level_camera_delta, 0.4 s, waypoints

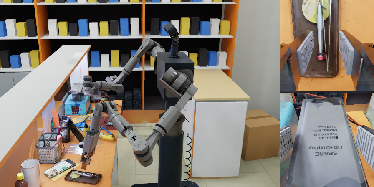R -313 794 2134, 6 46 88, 100 2 -8, 71. L -268 859 1334, -25 97 7, 26 0 96, 32. Base. Camera 929, 0 34 94, 100 0 0

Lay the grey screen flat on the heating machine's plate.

R481429516515477499494 L500500500500500500502 B500500500
